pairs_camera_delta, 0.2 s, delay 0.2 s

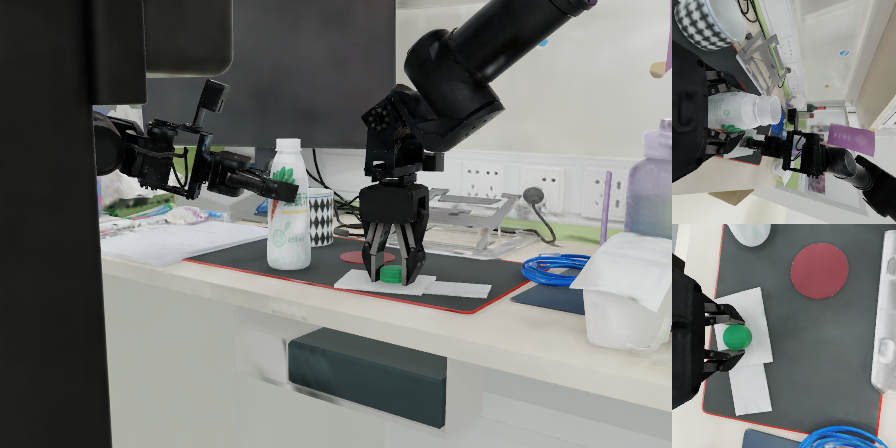R 77 68 1013, 0 98 17, 87 9 -49, 39. L -64 -50 1107, 97 26 1, -4 18 -98, 57. Camera 267, 0 -98 -18

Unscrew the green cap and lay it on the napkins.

R: position x=+0 y=+1 z=+1 rotation rx=+0.1 ry=+0.0 rz=-0.2 grip=+17 | L: position x=+0 y=+0 z=+0 rotation rx=+0.0 ry=-0.1 rz=+0.0 grip=-41
